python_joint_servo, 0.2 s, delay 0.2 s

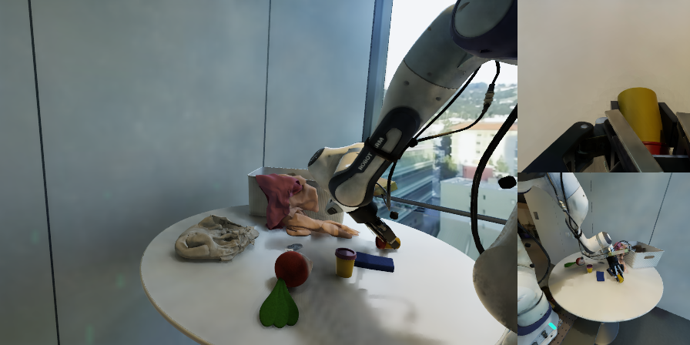R joints -24 0 0 -137 -51 116 -46, 338 -324 23, -42 -57 -71, -81 59 0, 38. Camera 32 486 331, 73 -66 -15, -67 -74 4
arm.servo_j([-0.427, 0.003, 0.008, -2.386, -0.883, 2.019, -0.804])
arm.gripper.move(0.038)

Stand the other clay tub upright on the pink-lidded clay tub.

arm.servo_j([-0.430, -0.088, 0.012, -2.390, -0.803, 2.000, -0.897])
arm.gripper.move(0.000)
